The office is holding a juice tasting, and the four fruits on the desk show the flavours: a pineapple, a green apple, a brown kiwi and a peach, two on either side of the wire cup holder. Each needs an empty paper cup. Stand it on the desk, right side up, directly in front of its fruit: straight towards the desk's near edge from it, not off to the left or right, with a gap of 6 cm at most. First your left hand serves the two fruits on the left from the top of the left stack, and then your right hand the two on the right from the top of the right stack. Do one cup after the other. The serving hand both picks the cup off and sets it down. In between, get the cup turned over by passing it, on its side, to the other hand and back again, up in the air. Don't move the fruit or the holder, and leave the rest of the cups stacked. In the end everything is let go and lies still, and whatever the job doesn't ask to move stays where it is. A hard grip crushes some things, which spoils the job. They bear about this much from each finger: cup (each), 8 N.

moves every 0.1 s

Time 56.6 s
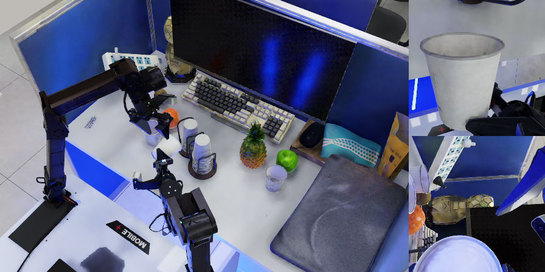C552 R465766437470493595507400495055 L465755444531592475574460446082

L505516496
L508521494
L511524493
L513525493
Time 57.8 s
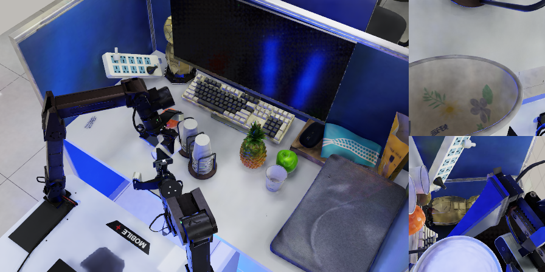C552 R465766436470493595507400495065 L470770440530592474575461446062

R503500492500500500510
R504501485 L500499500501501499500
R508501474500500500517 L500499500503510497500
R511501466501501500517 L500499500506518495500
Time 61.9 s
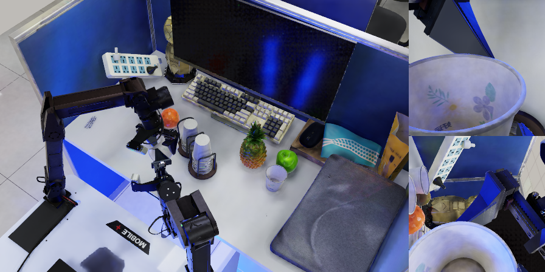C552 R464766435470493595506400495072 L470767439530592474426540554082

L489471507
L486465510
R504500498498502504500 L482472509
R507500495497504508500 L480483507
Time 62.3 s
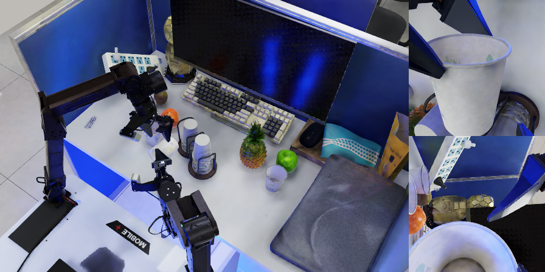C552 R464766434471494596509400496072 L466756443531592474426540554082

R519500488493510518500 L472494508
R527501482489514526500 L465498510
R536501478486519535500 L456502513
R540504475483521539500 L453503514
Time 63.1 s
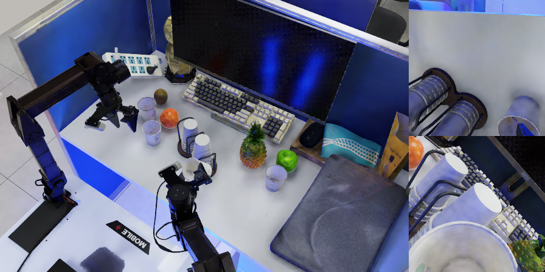C552 R496770425516523596581441500072 L438756452531592474425540553082

R572539521482521543500 L491501501
R572541527484519543500 L496500499
R561536525487516538500
R550530522489514532500
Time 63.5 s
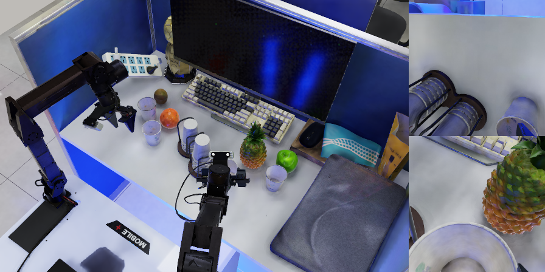C552 R524784434522552583597485483072 L437756452531591474426540554082

R531524514493509521500
R517521507496505513500
R505517503499501506500
R501512503
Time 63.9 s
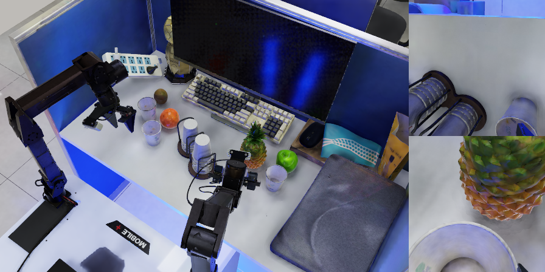C552 R530792436519560578597499477072 L437756452531591474426540554082

R500506502
R500504501
R499503500
R499502499
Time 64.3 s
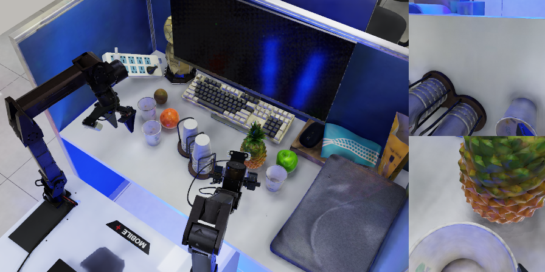C552 R530793437519558579597499477072 L437756452531591474426540554082

R499502499499500501516
R499502499499500501517
R499502499499500501510
hold
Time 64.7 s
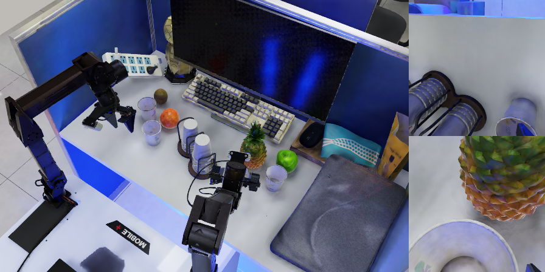C552 R530794437518559578597500477087 L437756452531591474426540554082

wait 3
R499494498
R499488496
R497473490
R496464485
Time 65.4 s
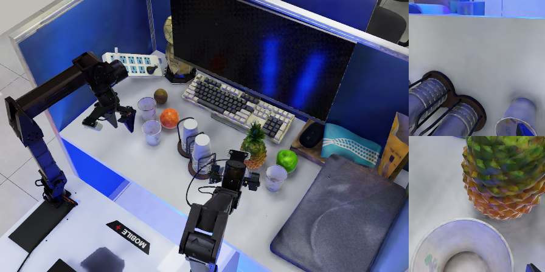C552 R529790435518560578597500477087 L437756452531591474426540554082

R490462477
R484468471
R479474466
R478478464
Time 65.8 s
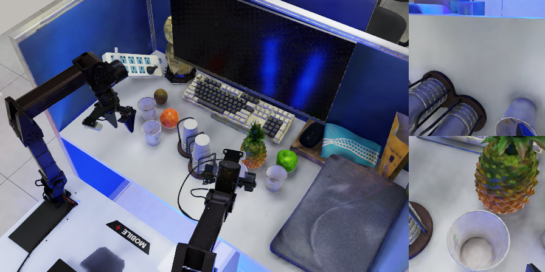C552 R523773424518558580598500478087 L437756452531591474426540554082

R484487472
R490494481
R497500490
R500500495
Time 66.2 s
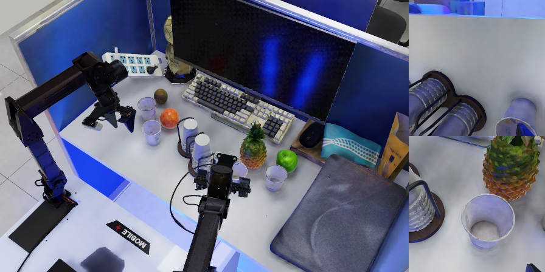C552 R519770418518559579598500478087 L437756452531591474426540554082

hold
hold
hold
hold
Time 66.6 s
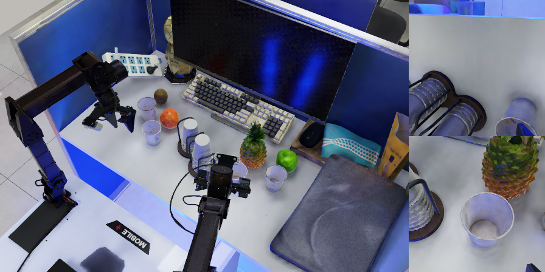C552 R519770418518559579598500478087 L437756452531591474426540554082

hold
hold
hold
hold
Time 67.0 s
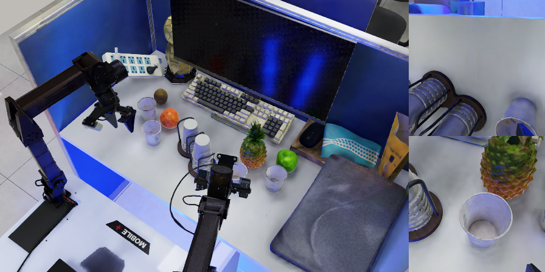C552 R519770418519559579597500477087 L437756452531591474426540554082

hold
hold
hold
hold
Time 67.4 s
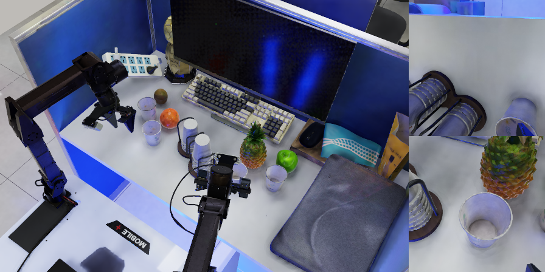C552 R519770418519559578597499477087 L437756452531591474426540554082

hold
hold
hold
hold
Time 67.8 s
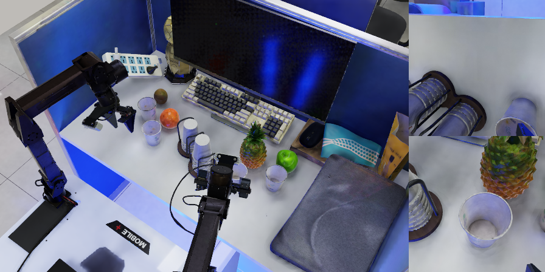C552 R519770418519559578597499477087 L437756452531591474426540554082

hold
hold
hold
hold
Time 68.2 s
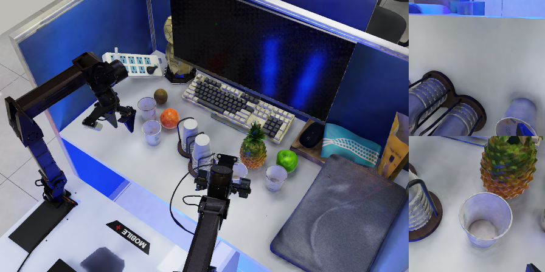C552 R519770418519559578597499477087 L437756452531591474426540554082

done
